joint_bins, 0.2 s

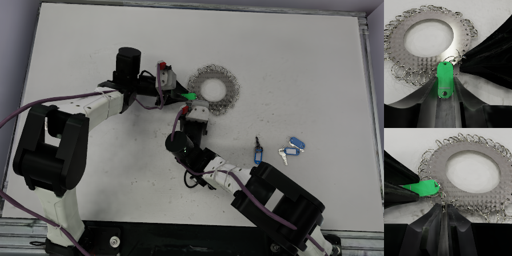R joints 54 130 63 41 59 22, 397 7 22, 97 -12 -21, -13 -99 -1, 7. L joints -14 131 76 11 70 40, 430 45 37, 1 -97 -25, -100 -1 0, 21. Camera 158 17 767, 22 0 -97, 4 -100 1

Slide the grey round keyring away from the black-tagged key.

128 128 128 128 127 127 0 128 128 128 128 128 128 0
